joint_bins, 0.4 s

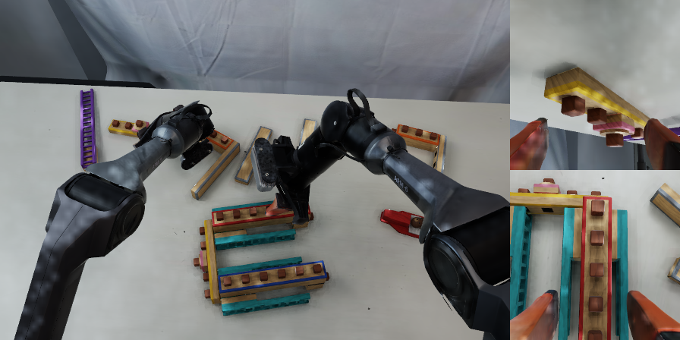R joints 25 118 -91 33 64 -91, 355 -19 126, -7 48 -88, 98 19 3, 44. L joints -13 147 -116 50 57 87, 564 235 45, 48 52 -71, -73 69 1, 67. Camera -7 -9 758, 55 3 -83, 5 -100 0

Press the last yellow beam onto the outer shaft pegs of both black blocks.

128 128 128 128 128 128 117 133 135 125 132 120 127 173
